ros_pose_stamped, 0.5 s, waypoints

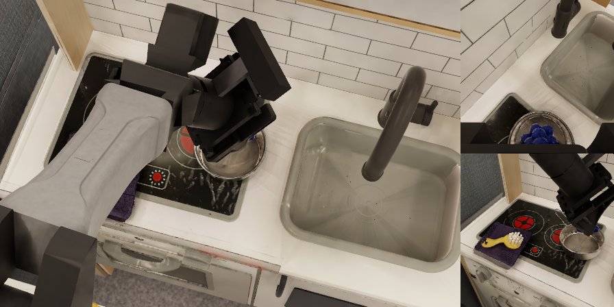R 401 -77 132, 39 -48 -79, -77 -64 1, 40. Camera 84 -164 916, 34 10 -93, 27 -96 0
pose: {position: {x: 0.4008, y: -0.0767, z: 0.1321}, orientation: {x: 0.855, y: -0.402, z: 0.294, w: 0.144}}
gripper: {position: 0.0397}

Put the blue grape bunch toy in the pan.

pose: {position: {x: 0.3998, y: -0.0760, z: 0.1165}, orientation: {x: 0.856, y: -0.403, z: 0.289, w: 0.146}}
gripper: {position: 0.0000}
